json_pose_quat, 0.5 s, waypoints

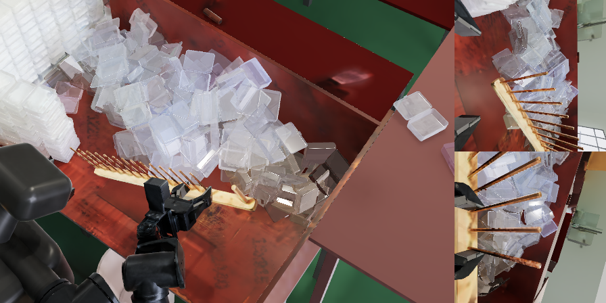R 421 -95 242, 93 22 -30, 31 -91 29, 61. L 248 233 152, 94 -14 -31, -15 -99 -1, 107. Camera -42 -631 1457, 41 38 -83, 69 -73 0
{"right": {"position": [0.421, -0.095, 0.242], "rotation": [0.022, 0.775, 0.217, 0.593], "gripper": 0.061}, "left": {"position": [0.248, 0.233, 0.152], "rotation": [0.038, 0.808, -0.065, 0.585], "gripper": 0.107}}

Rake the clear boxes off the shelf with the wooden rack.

{"right": {"position": [0.465, -0.140, 0.391], "rotation": [0.119, 0.677, 0.298, 0.662], "gripper": 0.019}}
